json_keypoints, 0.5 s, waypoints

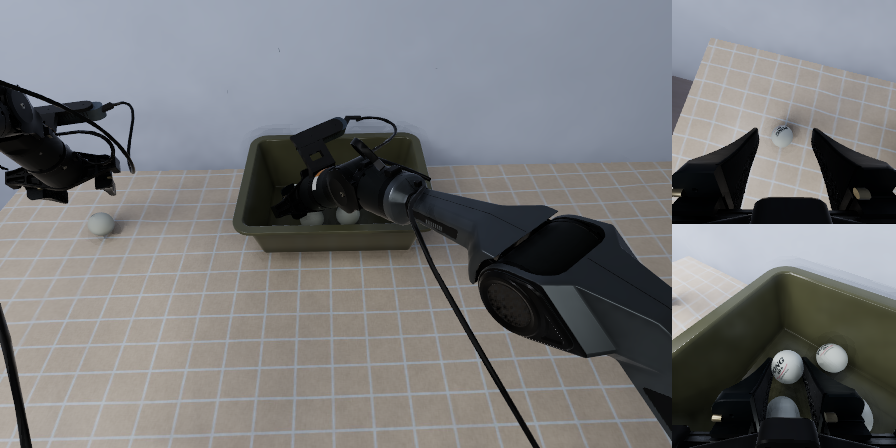R 544 100 37, 60 44 -67, 59 -80 1, 39. L 508 433 88, 42 12 -90, 26 -97 -1, 65. Camera 15 23 519, 69 2 -72, 0 -100 -2
{"right": {"points": [471.7, 47.7, 117.2, 526.6, 124.1, 37.1, 561.4, 76.8, 37.5]}, "left": {"points": [457.1, 417.8, 196.1, 518.9, 391.5, 88.0, 497.2, 473.5, 89.0]}}

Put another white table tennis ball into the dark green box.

{"right": {"points": [473.7, 55.8, 117.5, 530.9, 131.2, 39.0, 562.9, 88.1, 39.4]}, "left": {"points": [454.9, 424.3, 179.9, 514.9, 396.7, 70.9, 492.1, 479.2, 71.1]}}
